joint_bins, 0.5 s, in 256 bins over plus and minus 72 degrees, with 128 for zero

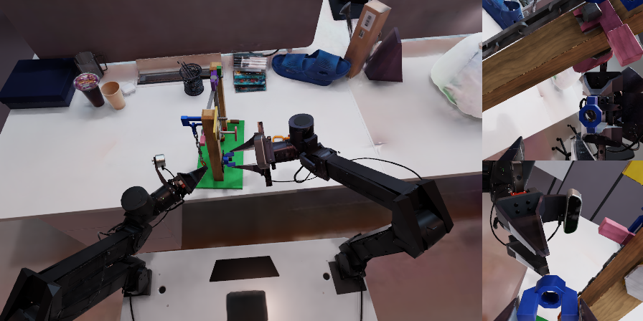R joints 27 79 47 18 -63 -42, 248 3 231, -3 99 -11, 89 8 46, 37. L joints -27 55 9 49 27 -65, 239 96 198, 59 -81 5, -36 -21 91, 32. Camera -145 8 863, 52 -3 -85, -8 -100 -2

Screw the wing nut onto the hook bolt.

123 118 133 121 127 64 0 149 126 141 112 155 197 94
